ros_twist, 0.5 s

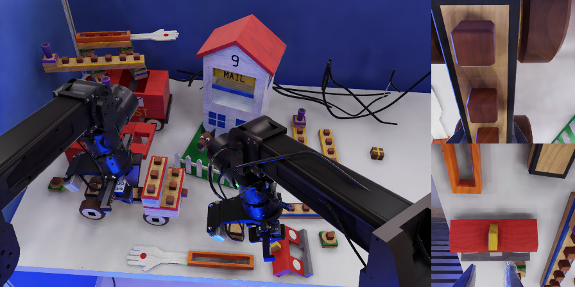R 357 -135 84, -1 -28 -96, 100 -4 0, 22. L 447 133 84, 2 -15 -99, 99 -12 4, 31. Camera 8 -6 701, 68 -4 -73, -2 -100 3

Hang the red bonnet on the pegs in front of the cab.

right_twist: {linear: {x: 0.000, y: 0.000, z: 0.000}, angular: {x: 0.00, y: 0.00, z: 0.00}}
right_gripper: {position: 0.021}
left_twist: {linear: {x: 0.000, y: 0.000, z: 0.001}, angular: {x: 0.01, y: 0.01, z: 0.00}}
left_gripper: {position: 0.000}
